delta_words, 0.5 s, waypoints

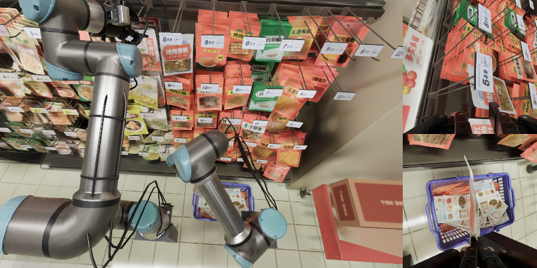R -11 1314 430, 44 89 -14, 86 -46 -23, 2. L -186 378 646, 48 57 66, 0 76 -65, 31. Camera 1941, 2 85 53, 100 -2 0

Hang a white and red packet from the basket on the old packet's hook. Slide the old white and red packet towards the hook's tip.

R left 18 up 30 away 3 tipaway 1 tipleft 5 close 1 L left 12 down 18 near 16 tipnear 1 tipright 7 close 1
